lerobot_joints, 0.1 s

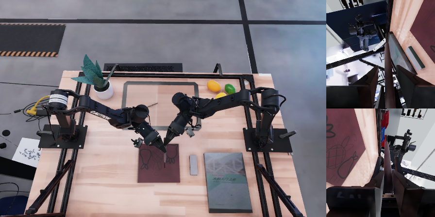R joints -11 110 59 18 -62 -130, -63 -3 150, -79 56 -26, -32 0 95, 12. L joints 5 106 47 40 46 118, -91 5 141, -67 -70 -24, 34 0 -94, 28. Camera -311 10 1001, 43 0 -90, 2 -100 1
{"right_j1.pos": -11.1, "right_j2.pos": 109.7, "right_j3.pos": 59.2, "right_j4.pos": 17.6, "right_j5.pos": -61.9, "right_j6.pos": -130.4, "right_grip.pos": 15, "left_j1.pos": 4.7, "left_j2.pos": 106.3, "left_j3.pos": 47.2, "left_j4.pos": 39.6, "left_j5.pos": 46.4, "left_j6.pos": 118.0, "left_grip.pos": 35}

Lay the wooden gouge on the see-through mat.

{"right_j1.pos": -11.1, "right_j2.pos": 109.7, "right_j3.pos": 59.2, "right_j4.pos": 17.6, "right_j5.pos": -61.9, "right_j6.pos": -130.4, "right_grip.pos": 0, "left_j1.pos": 5.8, "left_j2.pos": 104.8, "left_j3.pos": 45.9, "left_j4.pos": 38.9, "left_j5.pos": 47.5, "left_j6.pos": 118.5, "left_grip.pos": 36}
